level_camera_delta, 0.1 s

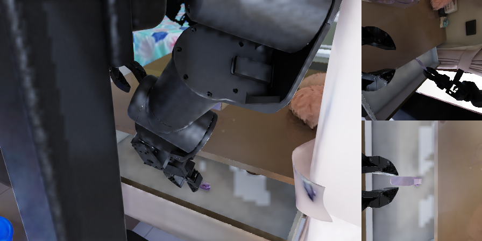R 16 504 629, 27 86 43, 87 -2 -50, 28. L -137 383 941, 52 52 -67, -79 0 -61, 45. Camera 604, 0 47 88, 100 0 0

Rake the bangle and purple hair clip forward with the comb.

R487496477495500503472 L500500500500500500501
